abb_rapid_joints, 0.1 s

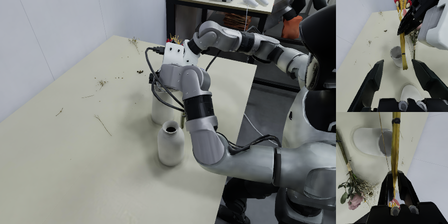R joints -78 -62 43 9 -12 13 62, 416 -161 176, 65 21 -73, 69 22 68, 7. L joints -93 22 -30 16 -11 66 -50, 388 -62 208, 42 -66 -62, -90 -35 -24, 60. Camera 172 432 606, 28 -66 -70, -92 -38 0
T_ROB_R: MoveAbsJ [-78.1,-62.0,42.6,8.6,-11.9,13.4,61.7], vmax, fine, tool0;
T_ROB_R: g_MoveTo 7.1;
T_ROB_L: MoveAbsJ [-93.5,22.3,-30.2,15.6,-11.1,66.1,-50.0], vmax, fine, tool0;
T_ROB_L: g_MoveTo 59.5;

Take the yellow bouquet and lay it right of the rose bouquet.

T_ROB_R: MoveAbsJ [-77.1,-65.4,41.4,9.4,-10.1,10.1,62.4], vmax, fine, tool0;
T_ROB_R: g_MoveTo 0.0;
T_ROB_L: MoveAbsJ [-94.7,28.4,-29.7,9.9,-13.6,71.5,-55.1], vmax, fine, tool0;
T_ROB_L: g_MoveTo 60.2;
